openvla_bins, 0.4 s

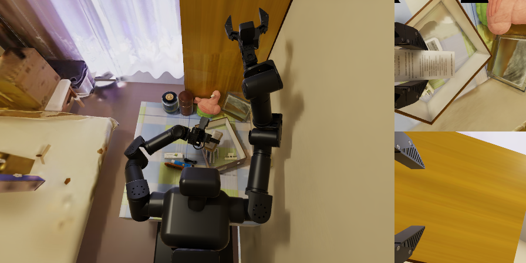R 189 -484 853, -5 -94 34, 97 -13 -22, 108. L 106 58 1380, 45 18 88, 82 31 -48, 59. Camera 1429, 2 -45 -89

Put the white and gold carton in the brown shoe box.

128 128 128 128 128 128 255 187 109 173 125 108 53 44
